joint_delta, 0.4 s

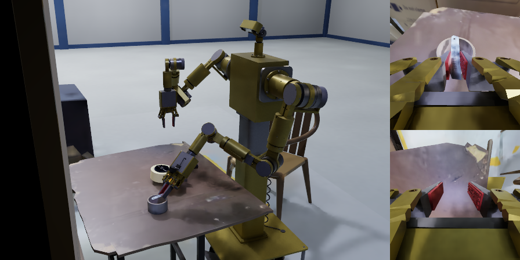R joints -46 78 -140 119 55 -129 -13, 387 -294 168, 0 0 -100, -100 -1 0, 48. L joints -100 -97 144 -98 42 93 -66, 581 279 66, 70 25 -67, 34 -94 0, 15. Camera 948 1675 882, -32 -88 -34, -94 34 0

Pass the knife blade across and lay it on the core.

R500500500500500500500502 L485523501532476471469494
